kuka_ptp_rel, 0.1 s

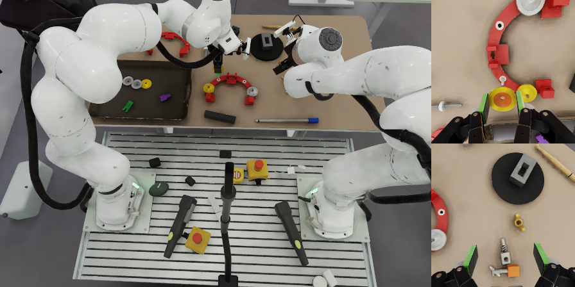R joints 19 -16 4 -158 2 171 -16, 468 -225 107, 45 17 -88, 60 -79 16, 88. L joints -20 10 -19 -116 4 127 51, 451 36 91, 0 -2 -100, -100 0 0, 45. Camera -313 9 1073, 41 2 -91, 4 -100 -1

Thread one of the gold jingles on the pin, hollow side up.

L: PTP_REL {A1 -0.16, A2 0.87, A3 0.06, A4 -0.32, A5 0.96, A6 1.02, A7 -0.67}
L: GRIP(4.9)
